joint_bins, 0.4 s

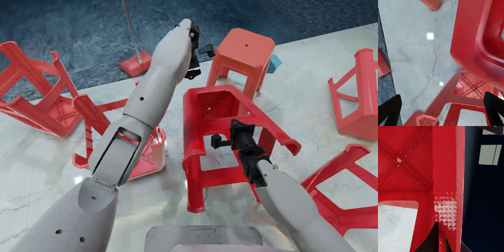R joints 10 -26 28 120 77 -28 31, 510 -102 585, 92 13 -37, 36 4 93, 5. L joints 44 7 -31 -67 -68 40 86, 762 67 603, 29 -1 -96, -92 -27 -28, 89. Torso joints -595. Base. Camera 161 60 1169, 50 0 -87, 0 -100 0

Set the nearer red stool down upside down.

98 138 126 118 138 108 200 0 115 141 140 115 141 102 99 255 128 128 128 128
